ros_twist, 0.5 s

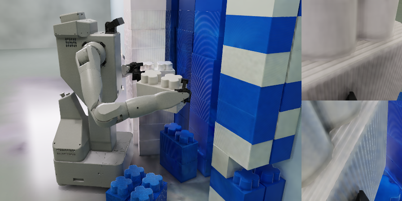R 564 -185 728, -6 94 -35, 99 1 -15, 0. L 306 2 761, 46 -85 -26, -88 -48 -2, 0. Camera 532 -1753 1268, -9 93 -34, 100 10 0

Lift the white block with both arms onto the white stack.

right_twist: {linear: {x: 0.005, y: 0.015, z: 0.014}, angular: {x: 0.00, y: 0.00, z: 0.01}}
right_gripper: {position: 0.000}
left_twist: {linear: {x: 0.003, y: 0.013, z: 0.010}, angular: {x: -0.03, y: -0.01, z: 0.02}}
left_gripper: {position: 0.000}
